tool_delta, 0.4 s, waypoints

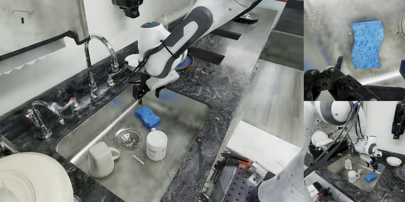R 14 567 667, 2 100 2, -83 3 -56, 87. Camera 545, 3 65 76, 100 -5 0

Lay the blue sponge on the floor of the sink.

done
